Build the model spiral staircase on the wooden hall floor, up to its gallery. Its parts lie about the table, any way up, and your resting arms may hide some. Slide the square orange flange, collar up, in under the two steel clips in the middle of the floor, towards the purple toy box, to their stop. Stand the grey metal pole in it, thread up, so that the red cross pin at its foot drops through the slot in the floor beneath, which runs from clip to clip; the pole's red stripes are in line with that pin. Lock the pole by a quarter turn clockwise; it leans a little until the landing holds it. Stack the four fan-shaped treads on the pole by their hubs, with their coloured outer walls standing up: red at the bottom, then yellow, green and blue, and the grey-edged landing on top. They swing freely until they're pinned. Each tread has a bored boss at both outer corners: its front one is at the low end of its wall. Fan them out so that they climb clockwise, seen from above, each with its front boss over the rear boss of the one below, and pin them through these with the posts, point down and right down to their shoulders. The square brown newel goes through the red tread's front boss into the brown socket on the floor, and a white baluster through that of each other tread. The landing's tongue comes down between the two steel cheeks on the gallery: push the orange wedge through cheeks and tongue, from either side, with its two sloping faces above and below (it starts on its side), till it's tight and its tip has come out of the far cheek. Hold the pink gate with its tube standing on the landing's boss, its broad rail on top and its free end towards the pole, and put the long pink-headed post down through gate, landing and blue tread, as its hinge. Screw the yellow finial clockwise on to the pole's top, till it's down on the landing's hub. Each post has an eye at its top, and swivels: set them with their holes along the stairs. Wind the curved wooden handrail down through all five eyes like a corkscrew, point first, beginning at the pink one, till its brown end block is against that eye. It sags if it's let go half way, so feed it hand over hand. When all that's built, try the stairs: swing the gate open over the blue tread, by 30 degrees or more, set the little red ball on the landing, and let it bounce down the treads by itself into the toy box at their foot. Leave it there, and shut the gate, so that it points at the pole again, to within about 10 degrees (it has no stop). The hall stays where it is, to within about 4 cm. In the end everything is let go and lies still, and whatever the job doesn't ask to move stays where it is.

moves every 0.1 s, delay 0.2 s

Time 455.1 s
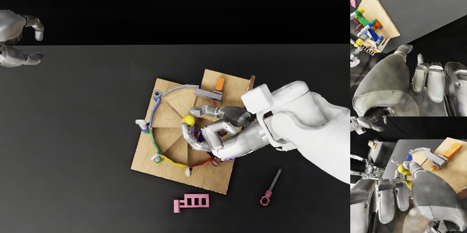C578 R503699291415519550551502586020e602648236 L421695330528596504490499599028e391622231

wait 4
R501500500500500501514
R501500500500500501508
R501500499500500500517
R501500499500500500512
R501499499500500500508
R501499499
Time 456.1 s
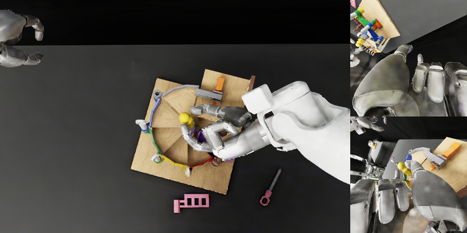C578 R503700291415519550551502586033e602648236 L421695330528596504490499599028e391622231

R504499497
R506498496
R507498497
R506498497
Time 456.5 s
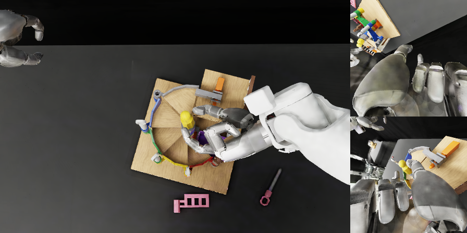C578 R505700290416519550551502586036e603647235 L421695330528596504490499599028e391622231

R505498496
R504498497
R504498498
R503499497
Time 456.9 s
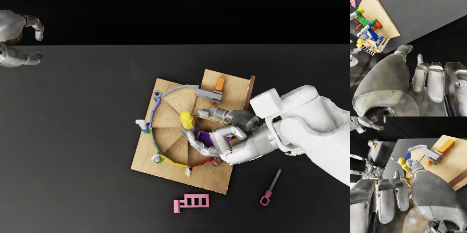C578 R507699289416519550551502586036e605648233 L421695330528596504490499599028e391622231

R503499497
R502499499
R502499499
R502499498
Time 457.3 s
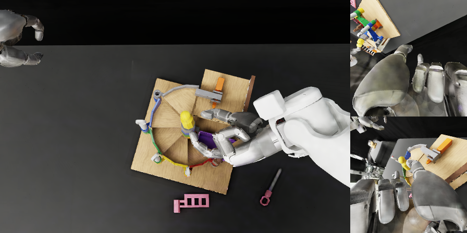C578 R509699288416519550551502586036e606649231 L421695330528596504490499599028e391622231

R503499498
R503499498
R503499498
R503499497
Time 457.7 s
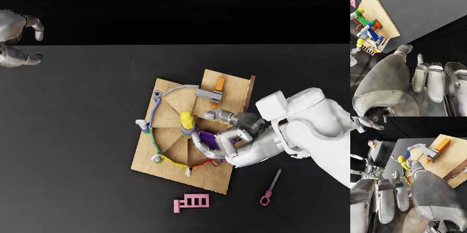C578 R510698287416519550551502586036e607650229 L421695330528596504490499599028e391622231

R503499497
R503498498
R503498498
hold
